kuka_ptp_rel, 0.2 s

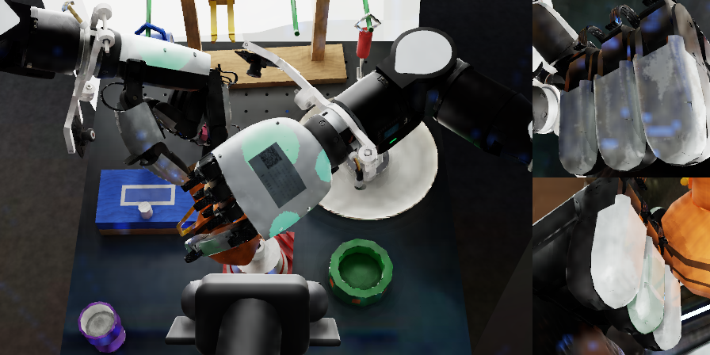R joints -4 -76 70 -95 78 -6, 305 43 214, -14 36 -92, 56 -74 -37, 62, tips 19 111 78, 23 26 87, 22 75 6, 41 72 -3, 58 70 -12. L joints -4 -61 83 120 -62 -96, 360 76 229, -83 -50 -26, 55 -81 -22, 14, tips 28 -91 76, 30 -54 81, 13 -78 8, 31 -76 -3, 47 -74 -13. Camera 3 0 859, 48 1 -87, 0 -100 -1

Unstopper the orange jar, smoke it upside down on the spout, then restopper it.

R: PTP_REL {A1 -0.02, A2 0.08, A3 0.00, A4 0.07, A5 0.04, A6 -0.05}
R: GRIP(46.0)
L: PTP_REL {A1 -0.13, A2 0.25, A3 -0.42, A4 0.49, A5 0.55, A6 -0.68}
L: GRIP(42.0)
L: SET_thumb({thumb_x -0.5, thumb_y -5.2, thumb_z 1.4})
L: SET_index({index_x 0.0, index_y 5.0, index_z 1.9})
